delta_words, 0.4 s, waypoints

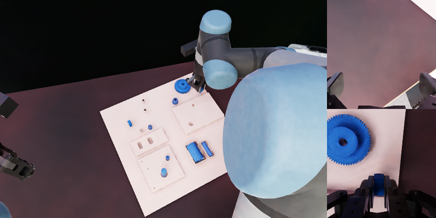R 134 714 479, 0 100 0, 86 0 50, 11. L -284 440 130, 2 100 4, 89 0 -46, 85. Camera 759, 0 88 48, 100 0 0

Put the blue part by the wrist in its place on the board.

R up 28 away 2 cw 1 close 11 L right 0 open 1
